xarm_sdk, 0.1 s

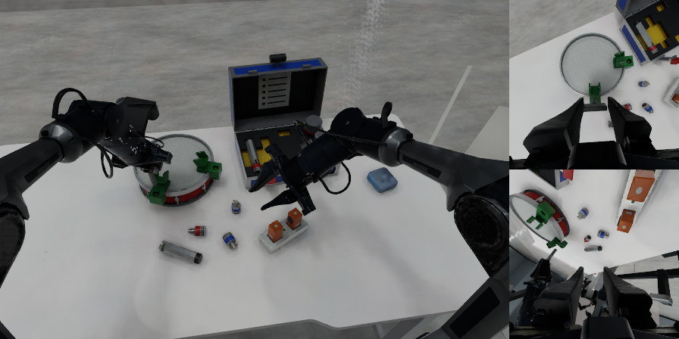R 293 -54 170, -1 68 -74, -82 -42 -38, 31. L 409 178 160, 39 -13 -91, -33 -94 0, 40. Camera -107 13 723, 65 -8 -76, -10 -99 2
right.set_servo_cartesian([293.2, -54.2, 169.9, -152.7, 34.1, -46.7])
right.set_gripper_position(264)
left.set_servo_cartesian([409.3, 178.0, 160.5, -179.9, -24.1, -19.4])
left.set_gripper_position(338)

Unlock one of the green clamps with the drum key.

right.set_servo_cartesian([293.1, -54.1, 169.8, -152.7, 34.1, -46.7])
right.set_gripper_position(270)
left.set_servo_cartesian([403.8, 176.9, 150.0, -180.4, -22.3, -19.2])
left.set_gripper_position(0)
